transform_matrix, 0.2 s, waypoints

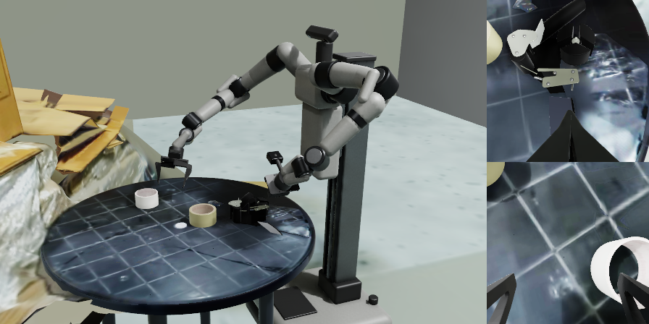R 547 -97 83, 31 48 -82, 94 -30 18, 89. L 283 249 142, 3 -71 -70, -100 -3 0, 0. Camera 919 1697 827, -32 -88 -34, -94 34 0
right matrix: 0.167 0.936 0.310 0.547 0.825 -0.305 0.475 -0.097 0.540 0.177 -0.823 0.083; gripper: 0.089
left matrix: 0.021 -0.999 0.027 0.283 -0.704 -0.034 -0.709 0.249 0.710 -0.004 -0.704 0.142; gripper: 0.000

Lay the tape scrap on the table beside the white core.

right matrix: -0.067 0.977 0.201 0.524 0.887 -0.034 0.461 -0.087 0.457 0.210 -0.864 0.091; gripper: 0.090
left matrix: 0.023 -0.999 0.027 0.283 -0.706 -0.035 -0.708 0.249 0.708 -0.003 -0.706 0.142
